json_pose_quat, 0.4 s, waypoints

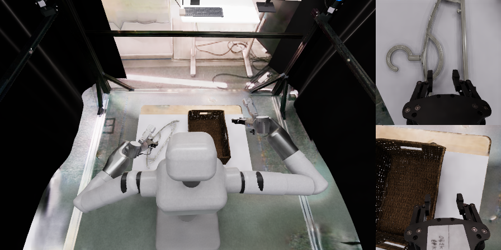R 428 -298 259, 59 22 -78, 22 -97 -11, 45. L 365 227 77, 56 -30 -77, -46 -89 1, 33. Camera -178 34 1276, 49 -3 -87, -1 -100 2
{"right": {"position": [0.428, -0.298, 0.259], "rotation": [0.087, -0.939, -0.088, -0.320], "gripper": 0.045}, "left": {"position": [0.365, 0.227, 0.077], "rotation": [0.084, 0.915, -0.221, 0.327], "gripper": 0.033}}

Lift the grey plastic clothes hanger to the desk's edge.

{"right": {"rotation": [0.087, -0.939, -0.088, -0.321]}, "left": {"position": [0.404, 0.203, 0.019], "rotation": [0.093, 0.916, -0.214, 0.327], "gripper": 0.032}}
